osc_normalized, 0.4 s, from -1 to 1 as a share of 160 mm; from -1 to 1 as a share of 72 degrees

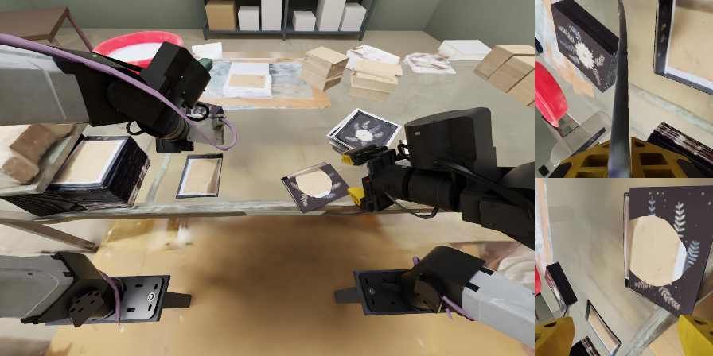R 216 -202 138, 65 29 -70, -64 -29 -71, 67. L 329 193 170, 66 25 -71, -74 3 -68, 4. Camera -18 -3 461, 58 -2 -81, -2 -100 1

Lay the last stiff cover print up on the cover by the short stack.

[0.000, 0.000, 0.000, 0.000, 0.000, 0.000, -0.43, -0.036, -0.017, -0.067, -0.003, 0.014, 0.014, 1.00]
